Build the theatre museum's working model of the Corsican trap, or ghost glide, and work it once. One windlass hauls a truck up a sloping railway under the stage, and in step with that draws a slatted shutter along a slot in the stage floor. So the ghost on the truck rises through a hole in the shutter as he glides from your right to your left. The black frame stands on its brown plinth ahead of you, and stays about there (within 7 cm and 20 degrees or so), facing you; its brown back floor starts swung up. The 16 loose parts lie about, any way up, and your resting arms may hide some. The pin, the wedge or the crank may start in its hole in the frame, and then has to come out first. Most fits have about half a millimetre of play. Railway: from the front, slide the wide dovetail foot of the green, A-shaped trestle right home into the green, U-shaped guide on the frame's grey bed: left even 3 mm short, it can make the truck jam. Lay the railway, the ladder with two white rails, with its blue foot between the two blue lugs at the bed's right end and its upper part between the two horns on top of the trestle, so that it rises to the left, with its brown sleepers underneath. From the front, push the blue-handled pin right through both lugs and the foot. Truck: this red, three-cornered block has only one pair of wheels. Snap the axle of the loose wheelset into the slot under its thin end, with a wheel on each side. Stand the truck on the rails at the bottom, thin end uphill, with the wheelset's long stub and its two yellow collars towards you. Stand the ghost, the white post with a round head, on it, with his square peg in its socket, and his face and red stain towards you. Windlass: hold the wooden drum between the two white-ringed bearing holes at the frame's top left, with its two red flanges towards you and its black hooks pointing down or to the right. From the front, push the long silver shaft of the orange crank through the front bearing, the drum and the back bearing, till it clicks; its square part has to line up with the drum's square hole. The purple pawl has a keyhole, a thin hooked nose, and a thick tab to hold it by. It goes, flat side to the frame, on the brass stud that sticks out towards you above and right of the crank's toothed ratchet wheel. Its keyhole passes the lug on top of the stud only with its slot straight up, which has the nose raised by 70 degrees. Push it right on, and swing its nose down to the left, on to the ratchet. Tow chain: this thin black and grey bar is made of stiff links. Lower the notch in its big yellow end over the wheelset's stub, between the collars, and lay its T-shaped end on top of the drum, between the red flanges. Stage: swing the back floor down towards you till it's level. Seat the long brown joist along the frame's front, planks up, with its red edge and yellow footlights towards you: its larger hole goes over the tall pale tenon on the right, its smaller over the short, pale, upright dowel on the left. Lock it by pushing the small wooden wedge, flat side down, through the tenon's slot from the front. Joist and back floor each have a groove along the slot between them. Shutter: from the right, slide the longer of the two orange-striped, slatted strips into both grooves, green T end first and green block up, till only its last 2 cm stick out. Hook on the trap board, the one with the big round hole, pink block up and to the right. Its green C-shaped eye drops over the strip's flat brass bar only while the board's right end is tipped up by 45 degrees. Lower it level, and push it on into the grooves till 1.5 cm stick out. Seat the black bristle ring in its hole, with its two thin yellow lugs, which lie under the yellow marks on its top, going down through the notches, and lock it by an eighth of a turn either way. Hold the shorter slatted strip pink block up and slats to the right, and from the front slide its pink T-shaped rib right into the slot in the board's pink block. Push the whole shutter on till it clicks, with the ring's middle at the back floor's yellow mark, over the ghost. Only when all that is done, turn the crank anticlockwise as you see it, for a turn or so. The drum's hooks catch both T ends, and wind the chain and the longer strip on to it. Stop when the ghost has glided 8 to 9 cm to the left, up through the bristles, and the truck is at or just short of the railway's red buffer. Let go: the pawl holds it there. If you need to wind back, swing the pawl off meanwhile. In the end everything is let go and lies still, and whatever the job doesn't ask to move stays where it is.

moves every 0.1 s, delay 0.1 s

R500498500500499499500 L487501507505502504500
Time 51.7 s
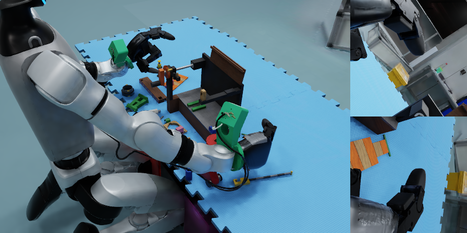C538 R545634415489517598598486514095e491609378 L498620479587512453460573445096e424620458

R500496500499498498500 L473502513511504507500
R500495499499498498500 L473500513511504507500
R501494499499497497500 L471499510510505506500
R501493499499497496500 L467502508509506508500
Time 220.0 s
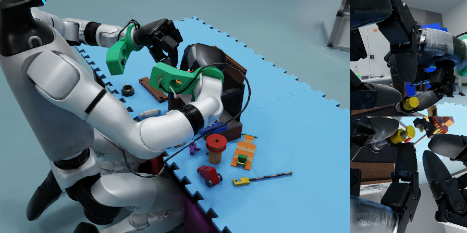C538 R512611430475580554487442581015e494602366 L505604434561571464456568559013e433600477

R523497473496508492490 L499502500
R522501472495508492490
R521504472494508493490
R519512474492509495490
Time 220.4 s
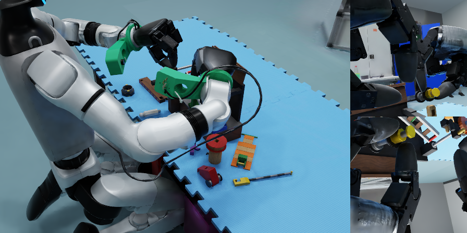C538 R518610421487585551489447584015e493599361 L505604434561571464456568559014e433600477

R519517475491509496490
R519526476490510497490
R519531476488511497490
R514524482491509498490
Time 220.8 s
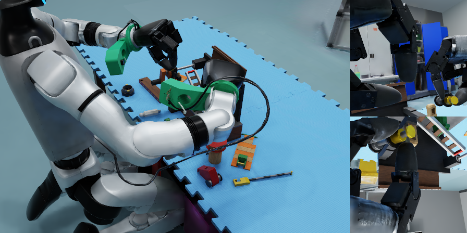C538 R523616414493589545495455589015e492599358 L504604434560571464456568559014e433600477

R513524481490508498490
R514528478489509498490
R516535473486511498490
R511525480490508499490
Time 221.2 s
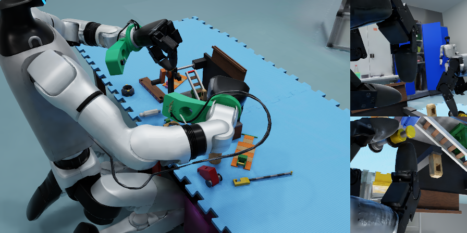C538 R526625408498594535502465594015e491599357 L504604434560571464456568559014e433600477

R510525479490507499490
R510528475488507498490
R511534469485508498490
R510534466485508498490
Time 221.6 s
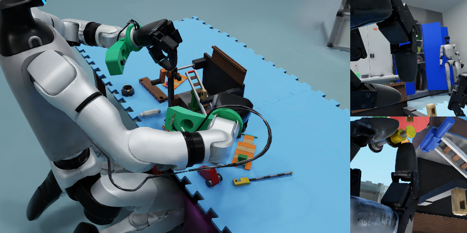C538 R529634401502597523510477597015e490600356 L504604434560571464456568559014e433600477

R509534465485508498490
R507529469486506498490
R505528468486506498490
R505527466486505498490
